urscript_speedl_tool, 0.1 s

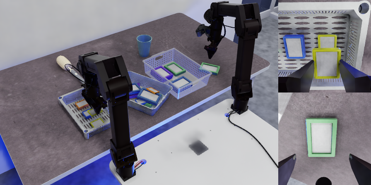R 374 851 1347, 0 100 -1, 40 1 92, 84. L -182 871 939, 0 100 -1, 58 -1 -81, 38. Camera 955, 0 64 77, 100 0 0

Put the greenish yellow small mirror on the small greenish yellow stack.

speedl(in_tool([0.000, 0.000, 0.000, 0.01, 0.02, 0.00]), a=5) # right
rq_move(18) # right
speedl(in_tool([0.000, 0.002, 0.004, 0.00, 0.00, 0.00]), a=5) # left
rq_move(176) # left
